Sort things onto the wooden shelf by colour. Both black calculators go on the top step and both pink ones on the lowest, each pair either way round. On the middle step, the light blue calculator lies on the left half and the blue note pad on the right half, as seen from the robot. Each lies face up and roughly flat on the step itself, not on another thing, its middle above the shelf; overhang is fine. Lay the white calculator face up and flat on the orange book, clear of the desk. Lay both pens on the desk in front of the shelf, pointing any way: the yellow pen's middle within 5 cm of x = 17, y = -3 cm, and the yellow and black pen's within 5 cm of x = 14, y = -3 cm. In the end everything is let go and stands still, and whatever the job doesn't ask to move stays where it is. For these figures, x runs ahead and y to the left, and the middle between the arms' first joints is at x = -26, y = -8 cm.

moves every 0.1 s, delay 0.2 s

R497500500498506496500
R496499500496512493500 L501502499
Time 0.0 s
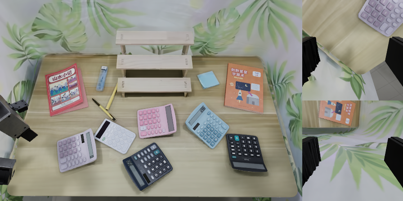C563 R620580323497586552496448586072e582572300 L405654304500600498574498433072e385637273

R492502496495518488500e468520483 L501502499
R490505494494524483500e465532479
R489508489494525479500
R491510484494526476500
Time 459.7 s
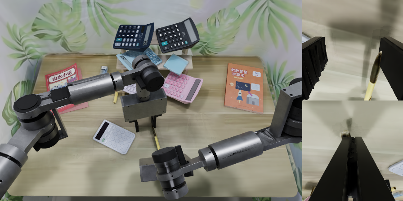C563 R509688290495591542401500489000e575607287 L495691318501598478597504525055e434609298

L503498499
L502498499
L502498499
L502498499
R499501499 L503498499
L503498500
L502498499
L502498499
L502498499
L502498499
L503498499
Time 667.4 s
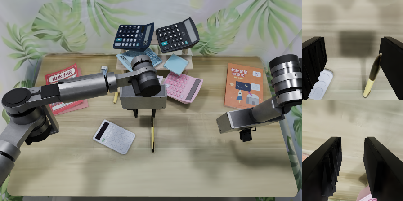C563 R564666308496598517402499481024e636577304 L495685329501600500600499501056e429605300

L499502500
L499502500
L499502500
L498502500
L498502500
L499502500
L499502500
L499502500
L499502500
L499502500
hold
L498501500
L499501500
L499502500
L499502500
L499502500
L499502500
L499502500
L499502500
L499502500
L499502500
L499502500
L498502500
L498502500
L499502500
hold
L499502500
hold
L499501500
L498502500
L499502500
hold
L499502500
L499502500
L498502500
L498502500
L499502500
L499502500
L499502500
hold
L499502500
L499502500
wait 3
L499502500
L498501500
L498502500
L499502500
hold
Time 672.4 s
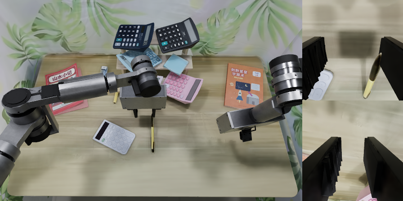C563 R564666308496598517402499481024e636577304 L495685329501600500600499501056e429606300

L499502500
L499502500
hold
L499502500
hold
L499502500
L499502500
hold
L499502500
L499502500
L499502500
L499502500
L498502500
L499501500
hold
L499502500
L499502500
L499502500
L499502500
L499502500
L499502500
L498502500
L498502500
L499502500
hold
L499502500
L499502500
L498502500
L499501500
hold
L499502500
L498502500
L499502500
L499502500
L499502500
L499502500
L499502500
L499502500
L499502500
L499502500
L499502500
L499502500
L498501500
L498502500
L499502500
L499502500
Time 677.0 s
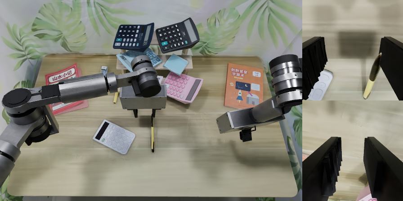C563 R564666308496598517402499481024e636577304 L495686329501600500600499501056e430606299

L499502500
hold
L499502500
L499502500
L499502500
L499502500
L499502500
L499502500
L499502500
L499501500
L498501500
L498502500
L499502500
L499502500
L499502500
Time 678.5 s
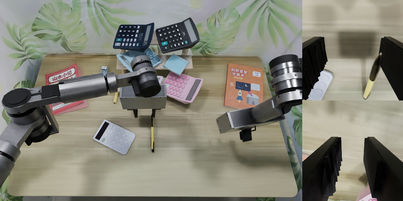C563 R564666308496598517402499481024e636577304 L495686329501600500600499501056e429606299

L499502500
L499502500
L499502500
L499502500
L499502500
L499502500
L499502500
L498502500
L498502500
hold
hold
L499502500
hold
hold
L499502500
L499502500
L499502500
L499501500
L499501500
L499502500
L499502500
L499502500
L498502500
L499502500
L499502500
L499502500
L499502500
L498502500
L499502500
L499502500
L498502500
hold
L499502500
hold
L499502500
L499502500
hold
hold
L498502500
L499501500
hold
L499502500
L498502500
L499502500
L499502500
L499502500
L499502500
L498502500
L499502500
L499502500
L499502500
hold
L499502500
L499502500
L499502500
L499502500
L498502500
L498502500
L499502500
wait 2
L499502500
L499502500
L499501500
L499501500
L499502500
L499502500
L498502500
L498502500
L499502500
L499502500
L499502500
L499502500
L498502500
L499502500
hold
L499502500
L498502500
L498501500
L499502500
L499502500
hold
L499502500
L499502500
L499502500
L499502500
L499502500
L499502500
L499502500
L498502500
hold
L499502500
hold
L499502500
L499502500
L499502500
L499502500
L499501500
L498501500
L498502500
L499502500
L499502500
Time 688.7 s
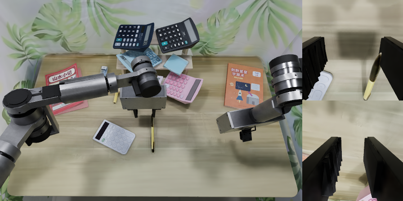C563 R564666308496598517402499481024e636577304 L495686329501600500600499501056e430606299

L499502500
L499502500
L499502500
L499502500
L499502500
L499502500
L499502500
L499502500
L498502500
L498502500
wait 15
L499502500
L499502500
L499502500
L499502500
L499502500
L499502500
L498502500
L498502500
hold
hold
hold
hold
hold
hold
hold
hold
hold
L499502500
L499502500
hold
L499502500
L499502500
L499502500
L499502500
L499502500
L499501500
L498501500
L499502500
L499502500
L498502500
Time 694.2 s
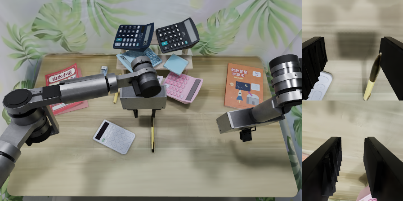C563 R564666308496598517402499481024e636577304 L495687329501600500600499501055e430606299

L499502500
L499502500
L499502500
L499502500
L499502500
L499502500
L499502500
L498502500
L498501500
hold
L499502500
L499502500
L499502500
L499502500
L499502500
L499502500
L499502500
L499502500
L499502500
L499502500
L498502500
L499502500
L499502500
L498501500
hold
L499502500
L499502500
L499502500
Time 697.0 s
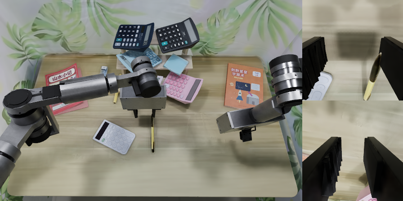C563 R564666308496598517402499481024e636577304 L495687330501600500600499501055e430606299

L499502500
L499502500
L499502500
L499502500
L499502500
L499502500
L499502500
L498502500
L498502500
L499502500
L499502500
L499502500
L499502499
hold
L499502500
L499502500
L499502500
L498502500
L498501500
hold
L499502500
L499502500
L499502500
L499502500
L499502500
L499502500
L499502500
L498502500
L499502500
L499502500
L498502500
L499502500
L499502500
L499502500
L499502500
L498502500
L499502500
L499502500
L499502500
L499502500
L498502500
L499502500
L499502500
L498502500
L499501500
L499501500
L499502500
L499502500
L499502500
L499502500
L499502500
L499502500
L498502500
L498502500
hold
L499502500
L499502500
L499502500
L499502500
L499502500
L499501500
L498502500
L498502500
hold
L499502500
L499502500
L499502500
L499502499
L499502500
L499502500
hold
L499502500
L499502500
L498502500
L498502500
L499501500
L499500499502500500500
L499499499
L498499499502500501500
L499500499503500501500
L499500499
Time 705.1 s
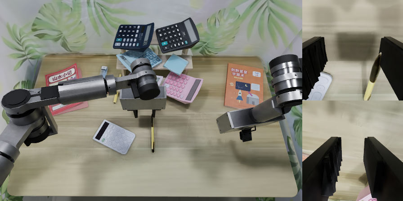C563 R564666308496598517402499481024e636577304 L495686329501600502600498501055e429606299

L499500500502500500500
L499500499
L498500499502500500500
L499500499503500500500
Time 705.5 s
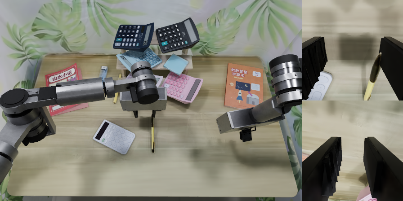C563 R564666308496598517402499481024e636577304 L495685329501600506600499501055e428606300

L499500500
L498501500
L498502500
L499502500
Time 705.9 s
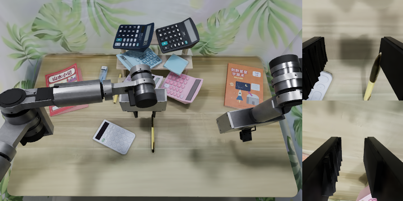C563 R564666308496598517402499481024e636577304 L495684329502600508600498500055e426606300

L499502500
L499502500
L498502500
L498502500
L499502500
L499502500
L499502500
L499502500
L499502500
L498502500
L498502500
L499502500
L499502500
L499502500
L498502500
L498502500
hold
hold
hold
hold
L499502500
L499502500
L499502500
L499502500
hold
L498501500
L498501500
L499502500
L499502500
L499502500
L499502500
L499502500
L499502500
L499502500
L499502500
L499502500
L498502500
L498502500
hold
hold
hold
hold
hold
L499502500
hold
hold
L499502500
L499502500
L499502500
L499501500
L498501500
L498502500
L499502500
L499502500
L499502500
L499502500
L499502500
L499502500
L499502500
L499502500
L499502500
L498502500
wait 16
L499502500
L499502500
L499502500
L499502500
L499502500
L499502500
hold
L499502500
L498502500
L498501500
L499502500
L499502500
hold
L499502500
L499502500
L499502500
L499502500
L499502500
L499502500
hold
hold
L499502500
L499502500
L498502500
L498501500
hold
L499502500
L499502500
L499502500
L499502500
L499502500
L499502500
L499502500
L499502500
hold
L499502500
L499502499
L498502500
L498502500
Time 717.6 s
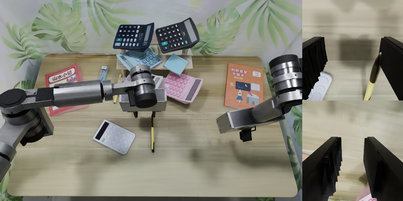C563 R564666308496598517402499481024e636577304 L495685329502600508600498501055e426606300

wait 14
L499502500
L499502500
L499502500
L499502500
hold
L499502500
hold
hold
hold
hold
hold
L499502500
L499502500
L499502500
L499501500
L498501500
L498502500
L499502500
hold
L499502499
L499502499
L499502500
L499502500
L499502500
L499502500
L499502500
L499502500
L498502500
L498502500
L499502500
hold
L499502500
hold
hold
hold
L499502499
L499501500
L499501500
L499502499
L499502500
L499502500
L499502500
L499502500
L499502500
L499502500
L498502500
L498502500
L499502499
hold
L499502500
L499502500
L499502500
L498502500
L499501500
hold
L499502500
L499502500
L499502500
L499502500
L499502500
L498502500
L498502500
L499502500
hold
hold
L499502499
L499502499
L498501500
L498502500
L499502500
hold
L499502500
L499502500
L499502500
L499502500
L499502500
L499502500
L499502500
L499502499
L498502499
L498501500
L499502500
L499502500
hold
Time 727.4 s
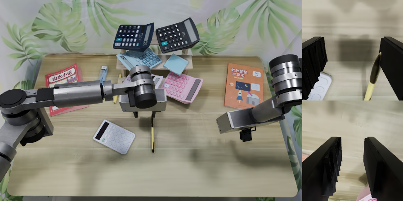C563 R564666308496598517402499481024e636577304 L495686329502600509600498501055e426607300

L499502500
L499502500
L499502500
L499502500
L499502500
L499502500
L499502499
L499502499
L499502500
L499502500
L499501500
L499502500
L499502500
L498502500
L498502500
L499502499
L499502499
L499502500
hold
hold
L499502500
L499502500
L499502500
L498502499
L498502499
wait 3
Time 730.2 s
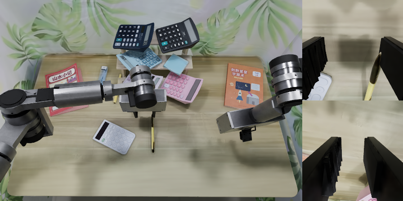C563 R564666308496598517402499481024e636577304 L495686329502600509600498501055e426607300

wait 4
L499502500
L499502500
L499502500
L499502500
L499502500
L499502500
L499502500
L499502499
L498501500
L499502500
L499502500
hold
L499502499
L499502499
L499502500
L499502500
L499502500
L499502500
L499502500
L499502499
L499502500
L499502500
L499502500
L498502500
L498502499
L499502499
hold
L499502500
L499502500
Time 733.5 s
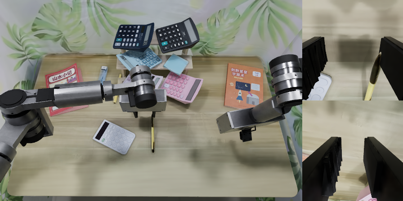C563 R564666308496598517402499481024e636577304 L495686329502600509600498501055e426607299

L499502500
L499502500
L499502500
L499502500
L499501499
L499501499
L499502500
L499502500
L499502500
L499502500
L499502500
L499502500
L498502500
L498502499
L499502499
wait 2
L499502500
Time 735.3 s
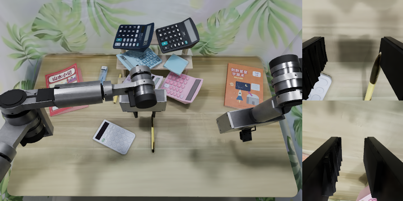C563 R564666308496598517402499481024e636577304 L495686329502600509600498501055e426607299

L499502500
L499502500
hold
L499502500
L498502500
L498501499
L499502499
L499502500
hold
L499502500
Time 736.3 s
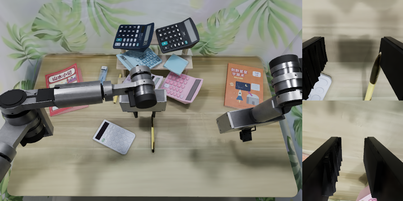C563 R564666308496598517402499481024e636577304 L495686329502600509600498501055e426607299

L499502500
L499502500
L499502500
L499502499
L499502499
L499502500
L499502500
L499502500
L499502500
L499502500
L499502499
L499502499
L499502500
L498502500
L498502500
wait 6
L499502500
hold
L499502499
L499502499
hold
L499502500
L499502500
L499502500
L499502500
L499502499
L498502499
L498502500
hold
hold
hold
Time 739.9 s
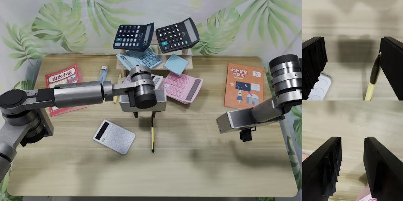C563 R564666308496598517402499481024e636577304 L495686329502600509600498501055e426607299

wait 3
L499502500
hold
L499502499
L499502500
L499502500
L499502499
hold
L499502500
L499502500
L499502500
L499502500
L498502499
L498502499
L499502500
hold
hold
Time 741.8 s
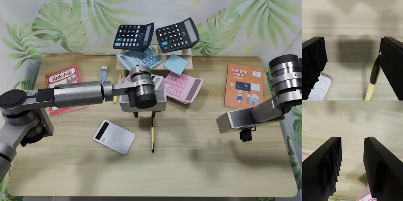C563 R564666308496598517402499481024e636577304 L495686329502600509600498501055e426607299

hold
L499502500
hold
L499502499
L499502499
L499501500
L499502500
L499502500
L499502500
L498502499
L498502499
L499502500
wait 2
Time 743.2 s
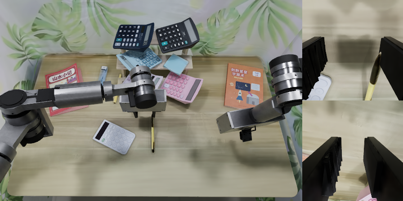C563 R564666308496598517402499481024e636577304 L495686329502600509600498501055e426607299

L499502500
hold
L499502499
L499502499
hold
hold
L499502500
L499502500
hold
L499502499
L499502500
hold
L498502499
L499502499
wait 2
L499501500
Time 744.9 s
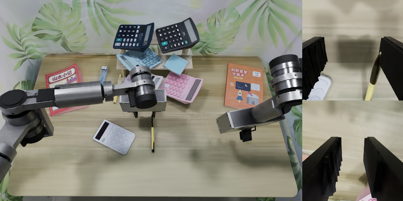C563 R564666308496598517402499481024e636577304 L495686329502600509600498501055e426607299

L498501500
L499502500
L499502500
L499502499
L499502500
L499502500
L499502499
L499502500
L499502500
L499502499
L499502499
L499502500
L499502500
L499502500
L499502500
L499502499
L499502500
L499502500
L498502499
L498502500
L499502500
L499502500
L499502500
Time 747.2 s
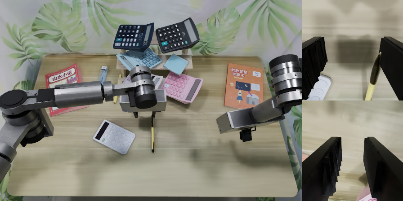C563 R564666308496598517402499481024e636577304 L495687329502600509600498501055e426607299

hold
L499502499
L499502499
hold
L498502500
L499502500
hold
L499501500
L498501499
L498502500
L499502500
L499502499
L499502500
L499502500
L499502500
L499502500
L499502499
L499502499
L499502500
L499502500
L499502500
L499502500
L499502499
L499502499
L499502500
L499502500
L499502500
L499502500
L499502499
L499502499
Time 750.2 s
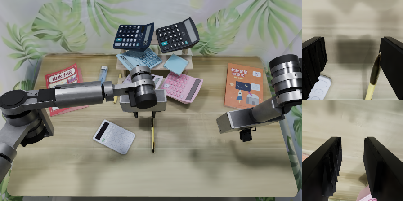C563 R564666308496598517402499481024e636577304 L495687330502600509600498501055e427607299

L499502500
L498502500
L498502500
L499502499
hold
L499502500
L499502500
L499502500
L499502500
L499502499
L499502499
L499502500
L498502500
L498501500
L499502500
L499502500
L499502499
L499502499
hold
L499502500
L499502500
L499501499
L499500499501500501500
L499500500502500501500
L499500499502500500500
L499500499502500500500
L499500499
L499500499502500501500
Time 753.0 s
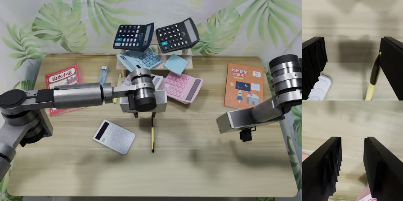C563 R564666308496598517402499481024e636577304 L495686329502599511600498501055e426607299

L499500499
L499500499502500500500
L498500499
L498501499
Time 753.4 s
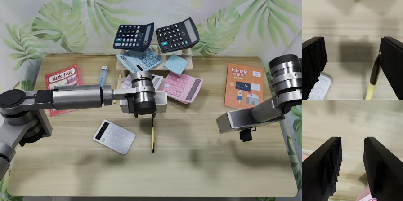C563 R564666308496598517402499481024e636577304 L495685329501599514600499500055e426607300

L499502500
L499502500
L499502500
L499502500
L499502499
L499502499
L499502500
L499502500
L499502500
L499502500
L498502500
L498501500
L499502499
L499502499
hold
L499502500
L499502500
L499502500
L499502500
L499502499
L499502499
L499502500
L499502500
L499502500
L499502500
L499502499
L499502499
L499502500
L499502500
L499502500
L499502500
L499501499
L499501499
L499502500
L498502500
L499502500
L499502500
L499502499
L499502500
L499502500
L499502499
L499502499
hold
L499502500
L499502500
L499502500
L499502500
L499502499
L499501499
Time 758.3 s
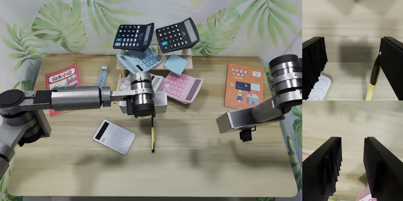C563 R564666308496598517402499481024e636577304 L495685329502599515600498501055e425607300

L499502500
L499502500
L499502499
L499502499
L498502500
L499502500
L499502499
L499502500
L499502500
L499502499
L499502500
L499502500
L499502499
L499502500
L499502500
L498502499
L499502499
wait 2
L499501500
L499501500
L498502500
L499502500
L499502499
L499502499
L499502500
L499502500
L499502500
L499502500
L499502499
L499502499
L499502500
L499502500
L499502499
L499502499
L499502500
L499502500
L499502499
L498501500
L499502500
L499502499
L499502500
L499502500
L499502499
L499502500
L499502500
L499502499
L498502500
L499502500
L499502499
L499502499
L499502500
L499502500
L499502499
L499501500
L499502500
L499502499
L499502499
L499502500
L499502500
L499502499
L499502499
L498502500
L499502500
L499502499
L499502500
L499502500
L499502499
L499502500
L499502500
L498502499
L499502499
L499502500
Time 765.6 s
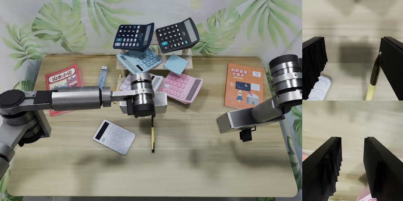C563 R564666308496598517402499481024e636577304 L495685329502599515600498501055e425607299

L499502500
L499502499
L498502500
L499502500
L499502499
L499502499
L499502500
L499502500
hold
L499502500
L499502500
L499501499
L498501499
L499502500
L499502500
L499502500
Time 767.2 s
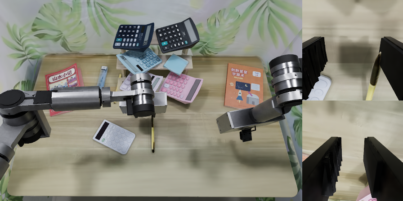C563 R564666308496598517402499481024e636577304 L495685329502599515600498501055e425607299

L499502499
L499502499
L499502500
L499502500
L499502499
L499502499
L499502500
L499502500
L499502499
L499502500
L499502500
L499502499
L499502500
L499502500
L499502499
L498502499
L499502500
hold
L499502499
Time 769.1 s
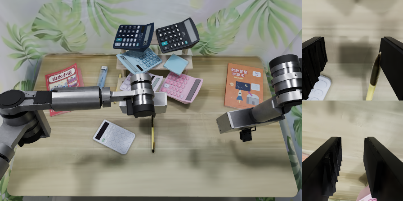C563 R564666308496598517402499481024e636577304 L495685329502599515600498501055e425607299

L499502499
L499502500
L498502500
L499502499
hold
L499501500
L499502500
L499502499
L499502499
L499502500
L499502500
L499502500
L499502500
L498502499
L498502499
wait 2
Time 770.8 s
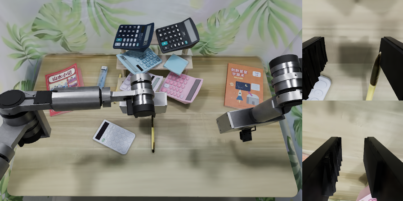C563 R564666308496598517402499481024e636577304 L495686329502599515600498501055e425607299

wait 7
L499502500
hold
L499502499
L499502499
L499502500
hold
L499502500
L499502499
L499502499
L499502500
L499502500
L499502499
L499502499
L499502500
L499502500
L499502500
L499502500
L499502499
L498501499
L498502500
L499502500
L499502499
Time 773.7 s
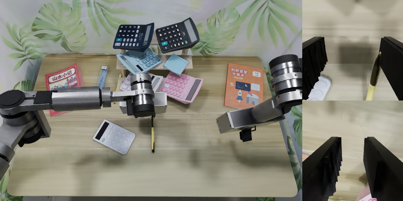C563 R564666308496598517402499481024e636577304 L495686329502599515600498501055e425607299

L499502499
hold
L499502500
L499502500
L499502500
L499502499
L499502499
L499502500
L499502500
L499502500
L499502499
L499502499
L499502500
L499502500
L499502499
L498502500
L498502500
L499502499
L499502499
L499502500
hold
L499502499
L499502499
L499502500
L499502500
L499502499
L499502499
L499502500
L499502500
L499501500
L498502499
L498502499
hold
L499502500
L499502500
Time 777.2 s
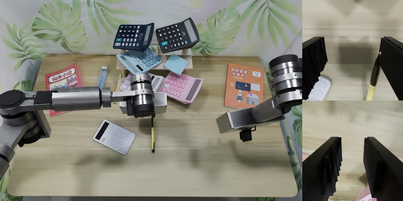C563 R564666308496598517402499481024e636577304 L495686329502599515600498501055e425607299

L499502499
L499502500
L499502500
L499502499
hold
L499502500
L499502500
L499502499
L499502499
hold
L499502500
L499502500
L499502500
L499502499
L499502499
L499502500
L499502500
L499501499
L498501499
L499502500
L499502500
L499502499
L499502499
